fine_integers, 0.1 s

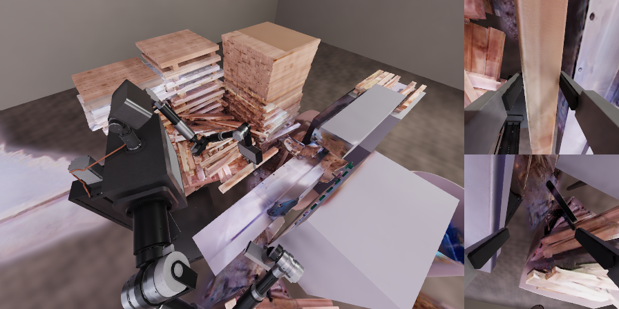R 310 -432 54, -6 1 -100, 64 -77 -5, 82. L 490 38 63, 13 -20 -97, 33 -92 23, 40. Camera 184 -451 930, 20 56 -80, 94 -34 0
30985,-43233,5429,-29250,-10639,920,8200,49047,3766,6262,28769,5083,1392,4019

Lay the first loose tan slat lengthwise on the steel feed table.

30985,-43233,5429,-29239,-10647,918,8200,51282,-2012,7433,28781,5119,1233,2549
